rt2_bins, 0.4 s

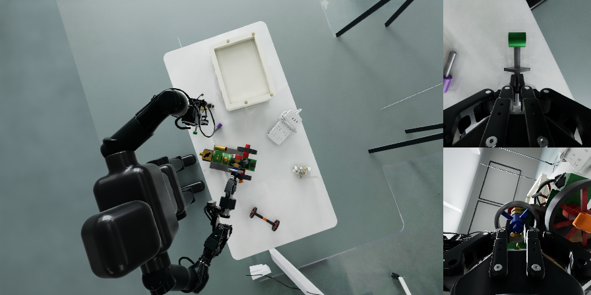R 367 -5 197, 52 86 1, 23 -13 -96, 24. L 272 306 35, 0 0 -100, -86 52 0, 8. Camera 334 84 1414, 1 4 -100, 95 -32 0

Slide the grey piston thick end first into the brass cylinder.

0 128 128 128 128 128 128 196 128 127 119 128 130 128 255
